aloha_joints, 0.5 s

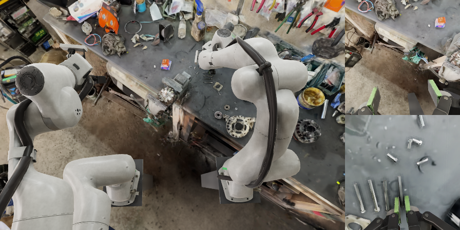R joints 8 34 -1 -111 1 146 -77, 613 -225 13, 0 0 -100, 100 -9 0, 11. L joints 5 -63 5 -160 0 127 11, 354 354 401, 50 -1 -87, -2 -100 0, 87. Camera -45 32 1088, 33 0 -94, -3 -100 -1
[0.088, -1.095, 0.089, -2.795, -0.003, 2.217, 0.191, 1.00, 0.138, 0.601, -0.009, -1.944, 0.017, 2.543, -1.343, 0.13]

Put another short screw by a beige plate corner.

[0.088, -1.095, 0.089, -2.795, -0.003, 2.217, 0.191, 1.00, 0.158, 0.579, 0.020, -1.879, -0.012, 2.459, -1.365, 0.13]
